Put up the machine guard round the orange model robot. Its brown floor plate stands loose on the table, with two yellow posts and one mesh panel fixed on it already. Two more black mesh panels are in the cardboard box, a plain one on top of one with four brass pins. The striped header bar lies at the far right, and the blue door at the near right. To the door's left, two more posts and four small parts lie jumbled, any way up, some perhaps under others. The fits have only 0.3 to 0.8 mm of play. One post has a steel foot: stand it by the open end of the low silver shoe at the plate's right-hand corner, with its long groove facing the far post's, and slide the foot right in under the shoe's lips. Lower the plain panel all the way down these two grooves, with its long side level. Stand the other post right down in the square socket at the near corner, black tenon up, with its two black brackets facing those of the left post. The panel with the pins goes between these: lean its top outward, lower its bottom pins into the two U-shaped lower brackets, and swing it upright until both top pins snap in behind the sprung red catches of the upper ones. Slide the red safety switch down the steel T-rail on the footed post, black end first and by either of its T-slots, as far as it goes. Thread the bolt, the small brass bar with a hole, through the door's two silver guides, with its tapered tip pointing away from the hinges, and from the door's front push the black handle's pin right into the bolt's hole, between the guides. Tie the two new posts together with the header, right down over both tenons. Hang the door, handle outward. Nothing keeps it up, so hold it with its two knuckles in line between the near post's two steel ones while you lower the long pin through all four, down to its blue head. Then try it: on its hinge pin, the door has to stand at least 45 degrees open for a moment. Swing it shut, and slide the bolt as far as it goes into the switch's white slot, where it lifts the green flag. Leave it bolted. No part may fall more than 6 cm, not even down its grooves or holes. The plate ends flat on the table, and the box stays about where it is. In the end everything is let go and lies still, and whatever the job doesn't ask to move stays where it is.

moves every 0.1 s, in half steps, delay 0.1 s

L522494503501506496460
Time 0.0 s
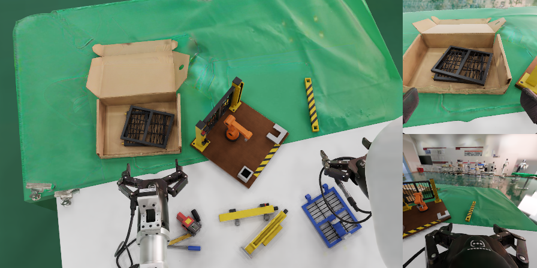C571 R595731323476553582596500528119e627647193 L465724310490547587401498489120e483650171

L546488507503510492460
L563484509503514490460e508500497
L568482508504514488460e502500498
L570480508503518490460
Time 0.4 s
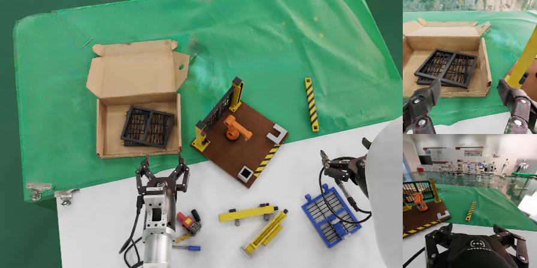C571 R595731323476553582596500528119e627647193 L475722311499546589400504497074e483650171

L546490505503512492460
L544488506503510492473
L555484510503512490487e493502505
L571480512503518490500
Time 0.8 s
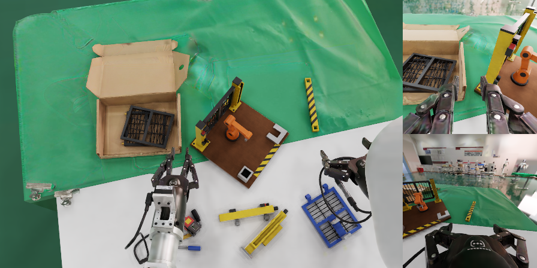C571 R595731323476553582596500528119e627647193 L488718313512544589401511508028e483650171

L547486507503512492500
L547486507503510492500e503506507
L559484509503512490500
L571480512504518488500
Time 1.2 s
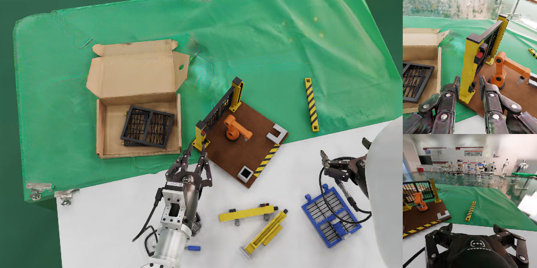C571 R595731323476553582596500528119e627647193 L500715314523541588403517517027e482650173

L545488509503512492500
L543488508503510494500
L559484509503514490500
L573480511504518488500
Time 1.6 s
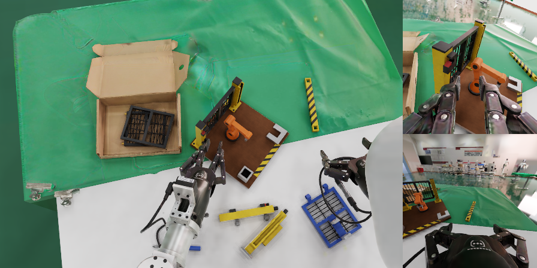C571 R595731323476553582596500528119e627647193 L511712316534537587407522528027e481652175

L544490506503510492500
L546488507503510492500
L559486509501514490500
L571480512504516488500
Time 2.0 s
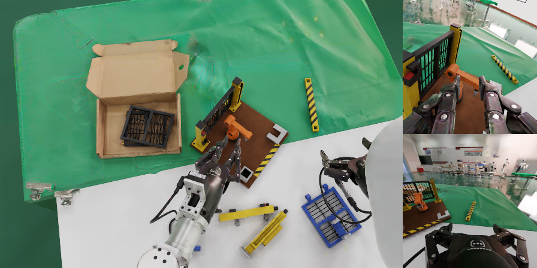C571 R595731323476553582596500528119e627647193 L523709317544532584411528536027e481654179

L543488508503510492500
L546488505503512492500
L562484503503516492500
L572480505503518490500
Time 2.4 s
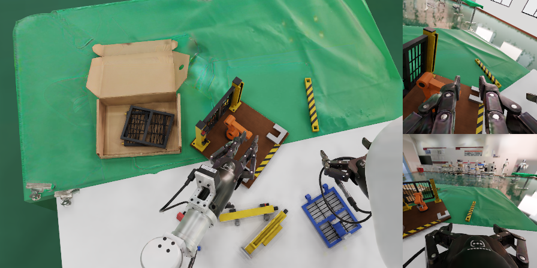C571 R595731323476553582596500528119e627647193 L534706318554528579417532546027e481656184

L544488504501510494500
L541490494501512496500
L558486480498518498500
L564486477498520498500
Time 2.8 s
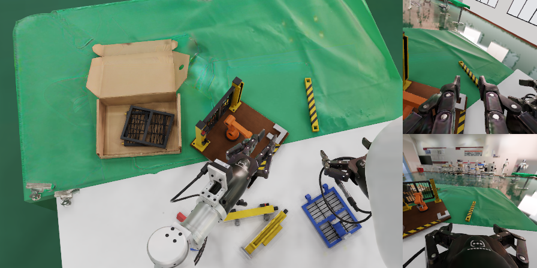C571 R595731323476553582596500528119e627647193 L543704317562526574422535553027e480657188

L561484471500522500500
L560488460496524501500
L559488456495524503500
L538488473499514504500
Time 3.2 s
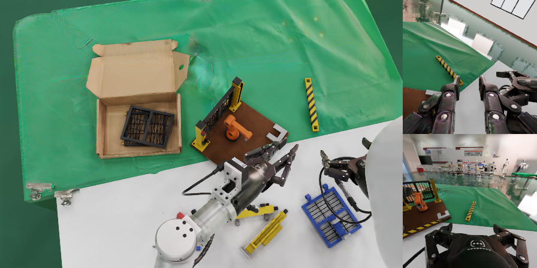C571 R595731323476553582596500528119e627647193 L556702310573528563432537563027e475656191

L537490471500514502500
L546490460495520503500
L557488454495524503500
L538488473500516502500
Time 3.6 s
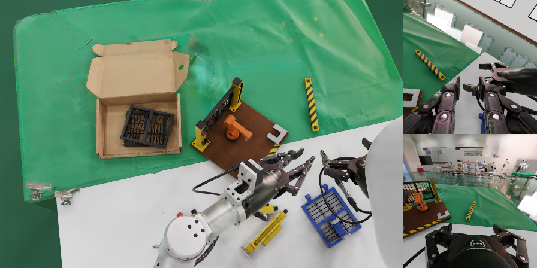C571 R595731323476553582596500528119e627647193 L566700301580531551441537571027e470655195

L537492469498516502500
L546490460495520503500
L557486454497524504500
L539488471500516502500
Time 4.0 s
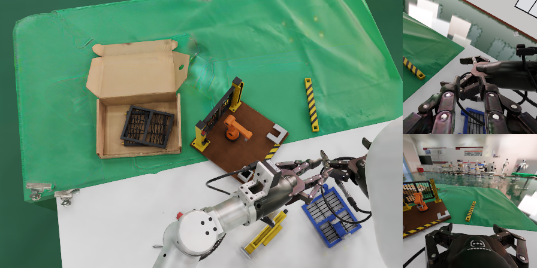C571 R595731323476553582596500528119e627647193 L576698294586534539450538578027e468655200

L537492469497514504500
L547496456495520507500
L551490453495522505500
L542500452494520511500
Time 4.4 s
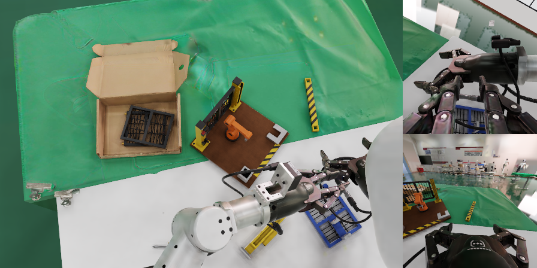C571 R595731323476553582596500528119e627647193 L584698286588539527458539582027e467655206

L535516442491520517500
L525506457494514511500
L512516459494510515500
L506534448488512525500
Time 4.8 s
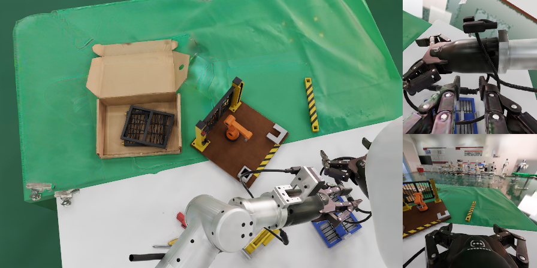C571 R595731323476553582596500528119e627647193 L588702277586549516461540583027e468656211

L509520455491510517500
L506520458493510517500
L502536446488510525500
L508522459493510517500
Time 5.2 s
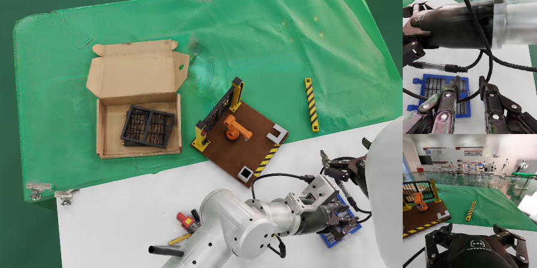C571 R595731323476553582596500528119e627647193 L588709267577564506460540582027e471657215

L506524458493510517500
L499538449488510527500
L504524458491508519500
L493524477495506519500
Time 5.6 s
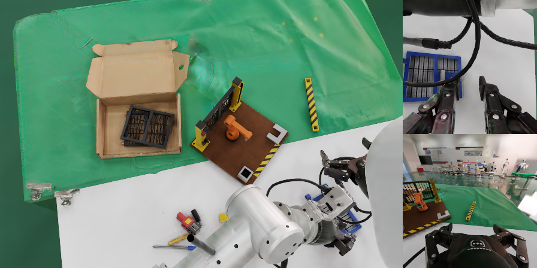C571 R595731323476553582596500528119e627647193 L588716257565576496459540582027e479658221

L475538480492504529500
L460536496495498534500
L447534516499494534500
L468520511499498520500e501488545
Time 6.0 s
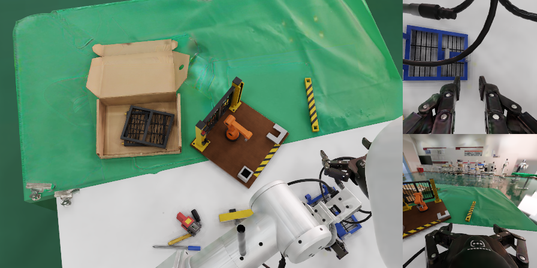C571 R595731323476553582596500528119e627647193 L579724256546589494449532580027e484658228

L467518517501496518500e496482552
L443528530502494529500
L454522524500496524500
R485486504500494500500 L460522526501494522500
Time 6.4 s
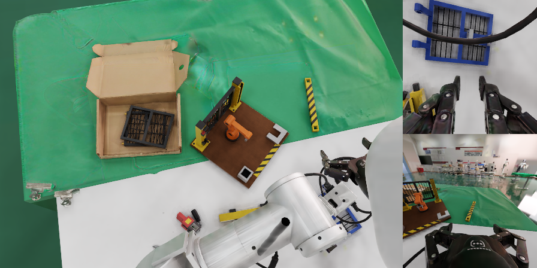C571 R595731323476553582596500528119e630646194 L571728260532595495442524578027e486656237

R471472508500488498500 L445528528502492529500e513480548
R469472507503486496500 L456522522501494522500e507478548
R453470503501480496500 L458520524503498521500
R445460504500478498500e577462570 L454522524500494524500
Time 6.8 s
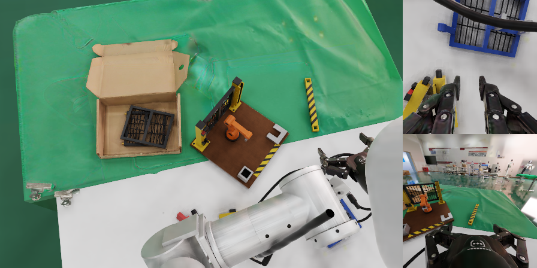C571 R589726324470553579593500535119e644641203 L562733265516599497435512575027e490653243

R440452507505472495500e562464570 L454522524500494524500
R434464492502470498500 L461520520501494520500
R434474480502466498500 L465518517501496518500e517486525
R452484481500476500500 L480510511500498512500e511486524
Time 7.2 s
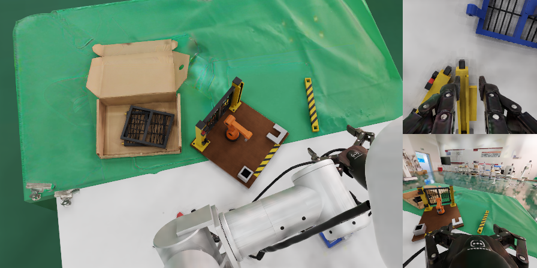C571 R576718323454552572583497555119e654635213 L553738268501600498431502572027e494651247

R472504474498482500500 L491502509
R475518464496480499500
R481524463494482499500
R488518474496486497500
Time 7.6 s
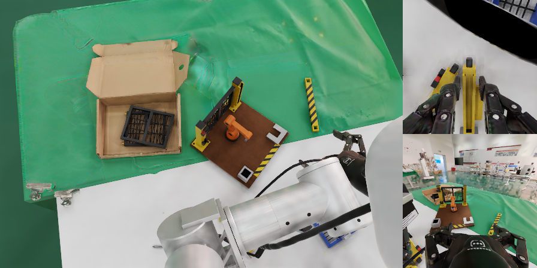C571 R571720318446554565576499565119e655634214 L552738269499600498431500572027e495650249

R490512482498492500500
R494510487498494500500
R496512485496494499500e503498505
R496512485496494497500
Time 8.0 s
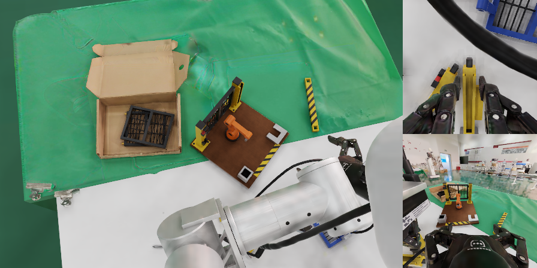C571 R569722314442555560572500570119e655635213 L552738270498600498430500572027e495650249

R498508490
R497506492500496500500
R495506491500496500500
R499508490498498500500
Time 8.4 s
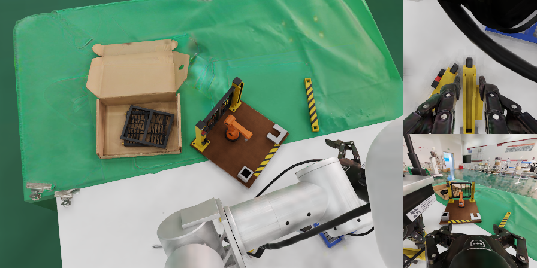C571 R568724311440556557569500572119e655635214 L552738270498600498430500572027e495650249

R498508490498496500500
R499508492
hold
hold
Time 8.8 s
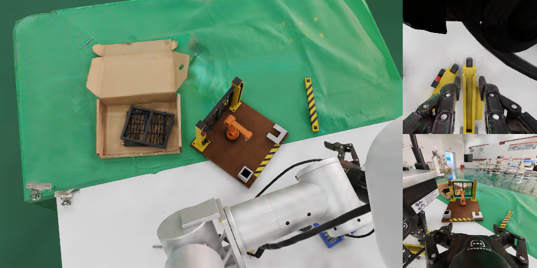C571 R568725310439557556568500573119e654635214 L552738270498600498430500572027e495650249

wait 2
L500504500
L500508500
L500510500
L500512500
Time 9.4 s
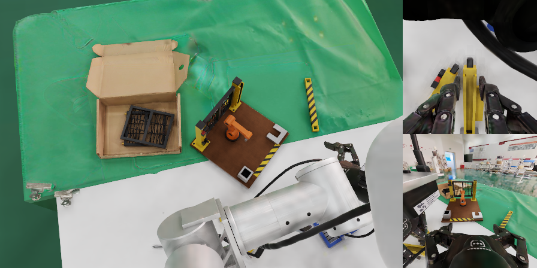C571 R568725310439557556568501573119e654635214 L552739270498600498430500572027e495650249

L500512500
L500508500
L500508500
L500512500
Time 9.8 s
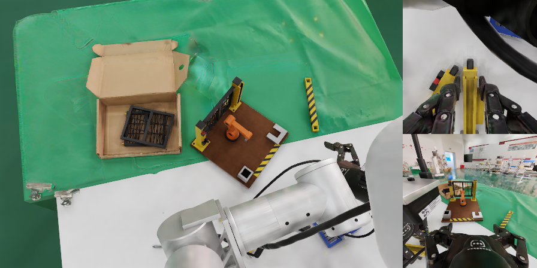C571 R568725310439557556568501573119e654635213 L552741270498600498430500572027e495650249

L500514500
L500508498
L500508498
L500512500
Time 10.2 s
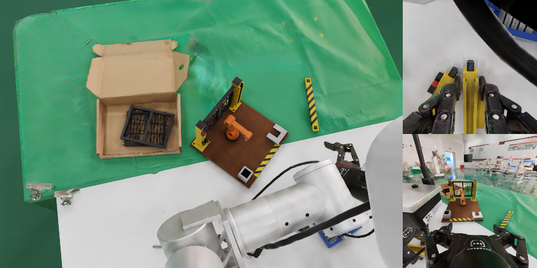C571 R568725310439557556568501573119e654635213 L552743270498600498430500572027e495651248

L500512500
L500508500
L502506500e508508487
L502504500500502500473e508508487
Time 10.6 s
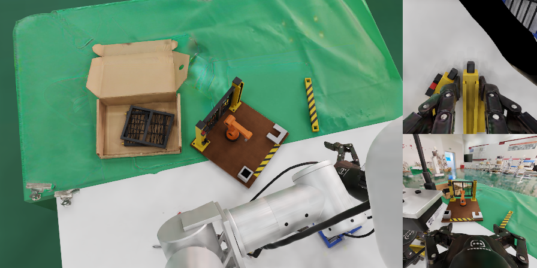C571 R568725310439557556568501573119e654635213 L551744270498600499431500572027e495651247

L505502495498500500473
L502500498500500500481
L502500498500500500480
L502500498500500500480
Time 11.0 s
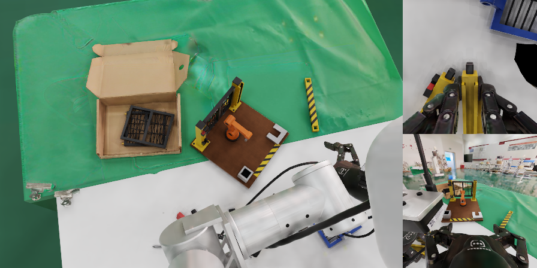C571 R568725310439557556568501573119e654635213 L552745270498600498431500572020e496652246

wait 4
L500492500
L500482500
L501466508501502496490
L502456516503504492490
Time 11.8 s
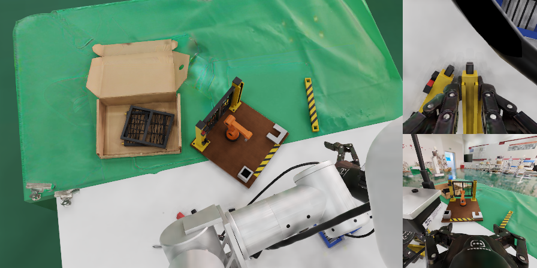C571 R568725310439557556568501573119e654635213 L552742269498600497431501572020e495652247

L494454540507510483490
L492454551508516475490
L486454565510516471490
L493452562511518469490e408466507
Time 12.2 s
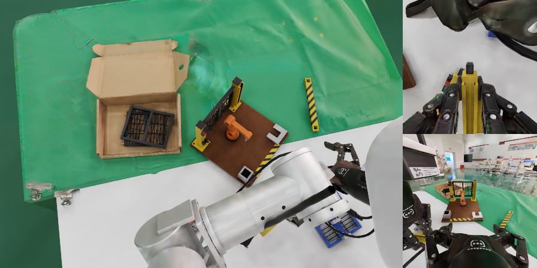C571 R568725310439557556568501573119e654635213 L551732277515599500441509580020e482648248

L489452559510518471490e412462505
L488452555510520473490
L491452549508518473490
L491452545508518471490
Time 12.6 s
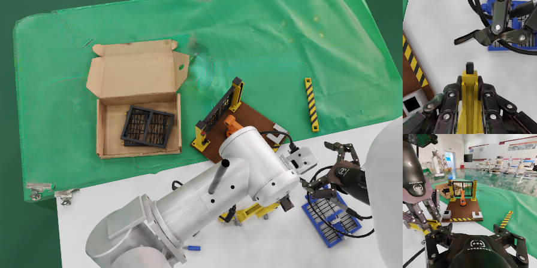C571 R568725310439557556568501573119e654635213 L551723285536593501457516589020e467643247

L490452543508518471490
L488454543508516473490
R489494494499494504460 L492454539508516473490
R479488489499486508460 L491454537508516473490
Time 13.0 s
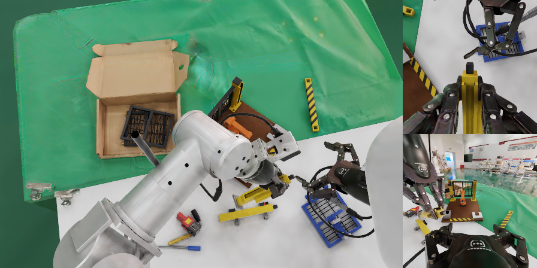C571 R566725309438556554566502575115e654636214 L551713291555583498476519595020e459639244

R470482483500478514460 L491452533506516473490
R462476482501472518460 L492452529506516473490
R458474484501472520460 L493452523504516470490
R460474486501472520465 L495452518502516470490
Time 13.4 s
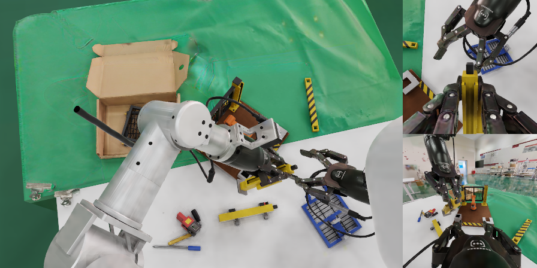C571 R558720303422548540550509586056e650640216 L550703294571569491495517598020e457637245

R456474483501470520479 L500450516500516470490
R462478486501474518492 L500452514500514474490
R475486494502484512500 L498470512500508484490
R479490495501486510500 L499480508499504490490e499482520
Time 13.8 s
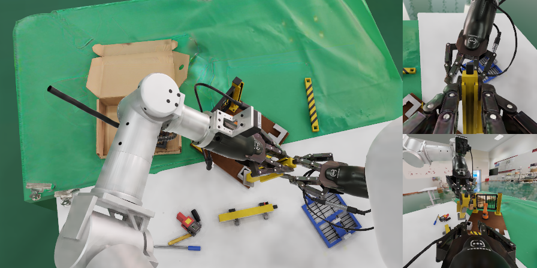C571 R550716300410536525532513594036e646645224 L550695296581556483509516598020e460636250

R475488490501484510500 L501484506499504492490e495480518
R479488493501486510500 L493494507501504496490
R482490495501490508500 L497490504501502496490
R486492496501492506500 L501490504501502496490
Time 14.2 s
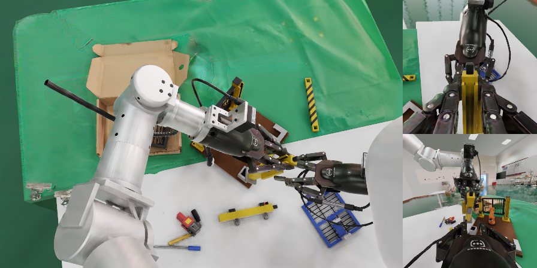C571 R546714297406530517522515596036e642647230 L550693296583552481512517598020e461634253

R492496499 L501492504
R494498499500496502500 L501494504e491486505
R490496497499494504500 L502494502e487484504
R488494496501494504500 L493502503
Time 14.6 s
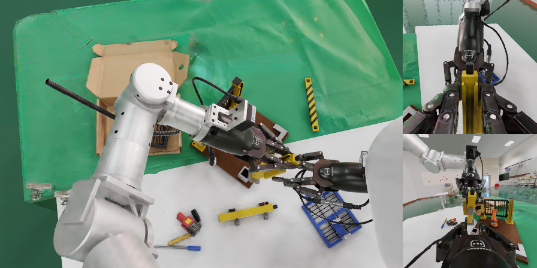C571 R544712296405527513517516597036e640648234 L551691296584551480513517598020e461633254

R490496497501494504500
R491496495499494504500 L502496502
R494498499
hold
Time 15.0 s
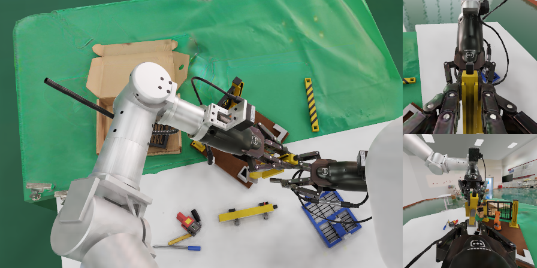C571 R542712296404524510514516598036e638649236 L551691296584551480513516598020e460632254

Le492488503
Le492490503
L494506499
hold
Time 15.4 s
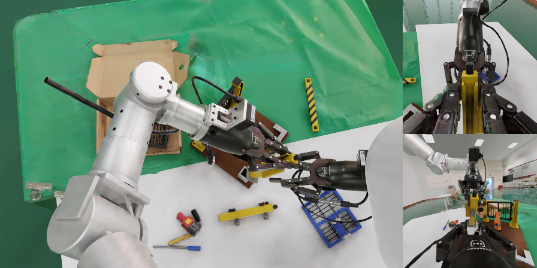C571 R542712296404525510514516598036e638649237 L551691297584551481513516598020e459631254

hold
hold
hold
hold
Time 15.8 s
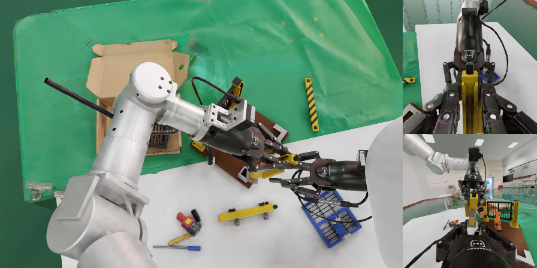C571 R542712296404525509514516598036e638649237 L551691296584551480513516598020e459631254

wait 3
R496500499
R494502499
R492504501
R490504501
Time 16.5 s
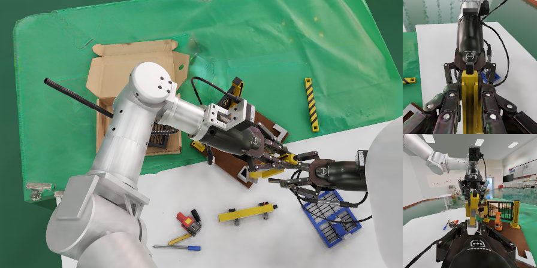C571 R541712295403524509513516598036e638649237 L551691296584551480513516598020e459630254

R490504502
R494502501
R493504503
R492506503
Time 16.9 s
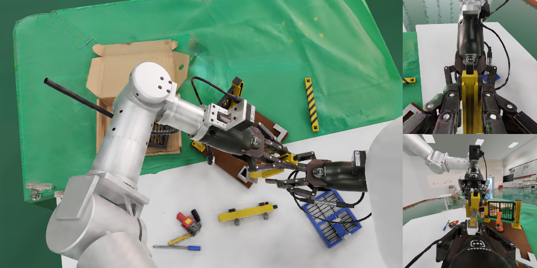C571 R540713295403525509513516598036e637650237 L551691296584551480513516598020e459630254

R490506502
R494504501
R493502503
R492504503
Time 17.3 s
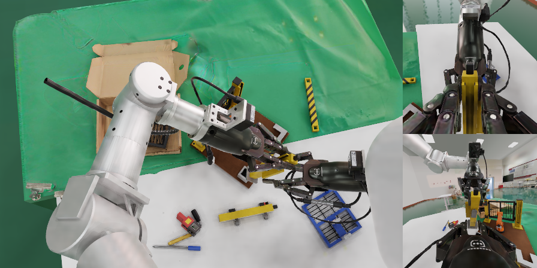C571 R538713296404525509514516598036e636650237 L551691296584551480513516598020e459630254

R490504502
R494504501
R494502501
R492504503
